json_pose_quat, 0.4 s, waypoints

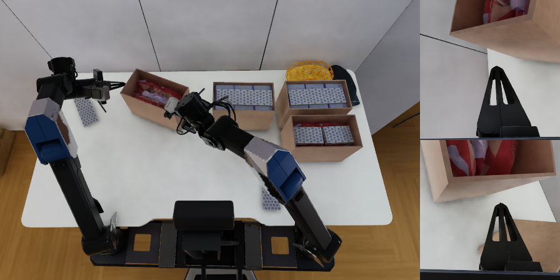R 407 68 115, 70 33 -63, 70 -50 51, 0. L 503 313 110, 44 -79 -43, -67 3 -74, 0. Camera -12 -16 861, 38 2 -92, 2 -100 -2
{"right": {"position": [0.407, 0.068, 0.115], "rotation": [0.059, 0.754, 0.499, 0.424], "gripper": 0.000}, "left": {"position": [0.503, 0.313, 0.110], "rotation": [0.027, 0.448, -0.718, 0.532], "gripper": 0.000}}

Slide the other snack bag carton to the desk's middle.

{"right": {"position": [0.406, 0.074, 0.106], "rotation": [0.060, 0.756, 0.496, 0.424]}, "left": {"position": [0.502, 0.313, 0.101], "rotation": [0.033, 0.441, -0.721, 0.534]}}
